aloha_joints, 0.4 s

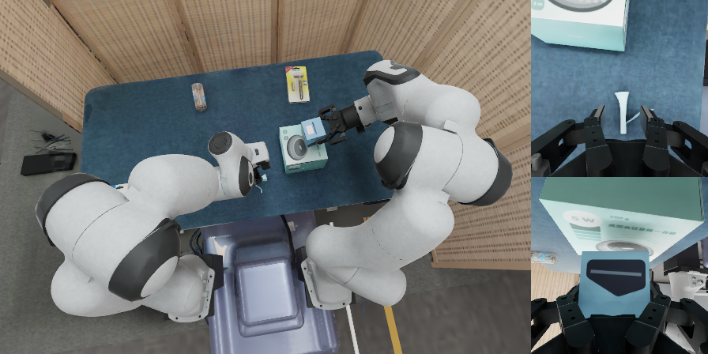R joints -37 21 15 -124 45 100 -16, 457 -249 172, -13 87 -47, -98 -18 -6, 67. L joints -22 3 -18 -155 -42 167 35, 344 -26 100, 5 -27 -96, -98 -17 0, 43. Camera 20 -35 1074, 30 -2 -95, -8 -100 -1
[-0.386, 0.056, -0.320, -2.699, -0.741, 2.911, 0.617, 0.50, -0.653, 0.361, 0.256, -2.168, 0.794, 1.737, -0.283, 0.79]

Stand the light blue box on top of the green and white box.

[-0.386, 0.056, -0.320, -2.699, -0.741, 2.911, 0.617, 0.50, -0.679, 0.398, 0.260, -2.191, 0.886, 1.690, -0.272, 0.32]
